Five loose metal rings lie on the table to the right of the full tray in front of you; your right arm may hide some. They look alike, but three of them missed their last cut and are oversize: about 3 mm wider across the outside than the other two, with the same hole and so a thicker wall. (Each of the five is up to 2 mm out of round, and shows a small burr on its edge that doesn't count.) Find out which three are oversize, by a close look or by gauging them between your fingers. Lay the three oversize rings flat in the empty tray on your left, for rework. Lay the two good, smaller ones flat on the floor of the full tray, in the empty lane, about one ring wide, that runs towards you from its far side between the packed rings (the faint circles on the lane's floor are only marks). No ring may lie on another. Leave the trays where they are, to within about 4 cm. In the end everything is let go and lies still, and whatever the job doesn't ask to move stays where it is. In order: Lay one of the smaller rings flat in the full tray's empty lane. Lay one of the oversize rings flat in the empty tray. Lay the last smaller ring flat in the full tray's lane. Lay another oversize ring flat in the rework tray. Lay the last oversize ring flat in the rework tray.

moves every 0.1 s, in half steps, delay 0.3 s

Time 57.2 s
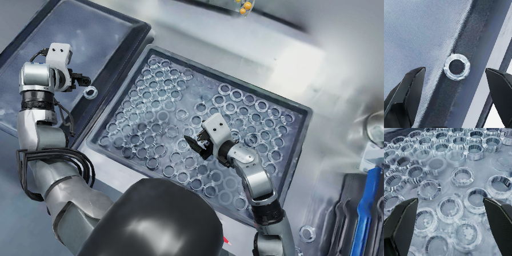C571 R502653303438547563576514564061e542635232 L415659341504588547600501490061e425613281

R563492474499524503500
R560490473501522502500
R565492469501524502500
R559496471498522501500
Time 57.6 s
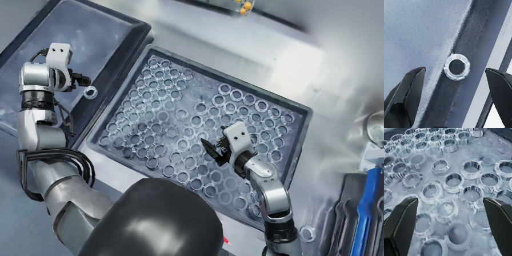C571 R513651299447546571584516552061e546636224 L415659341504588547600501490061e425613281

R558494467498522501500
R563498463497524499500
R553500467497522499500
R553498465497522497500
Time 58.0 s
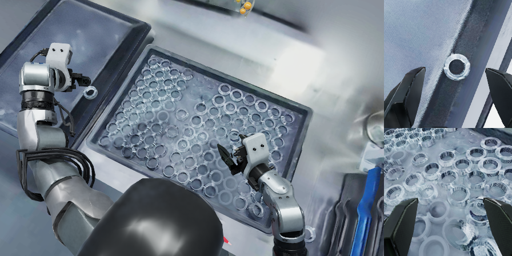C571 R524651294458546578590516540061e547637216 L415659341504588547600501490061e425613281

R559500458495524498500
R547502463495520498500
R547500461497520497500
R554504454494524496500
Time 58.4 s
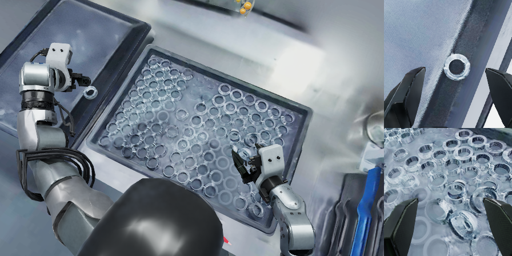C571 R534651288470548582595515526061e547637209 L415659341504588547600501490061e425613281

R544504460494520496500
R544500460494520496500
R549504452494522496500
R543506456492518497500
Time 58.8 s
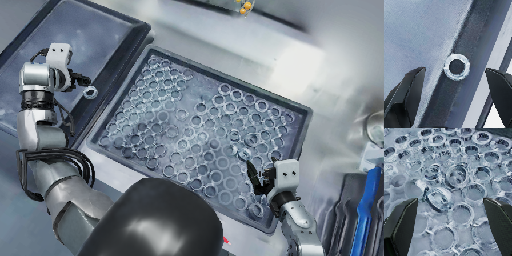C571 R544652281483551584598513512061e547636201 L415659341504588547600501490061e425613281

R544504454494520496500
R547506446492522497500
R540508451492520497500
R540504451492520497500
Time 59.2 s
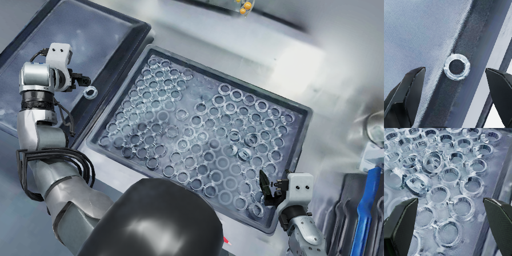C571 R551652274494553584599510500061e545636195 L415659341504588547600501490061e425613281

R544508443491522495500
R541510446491520495500
R542508446491520495500
R546508440490524496500
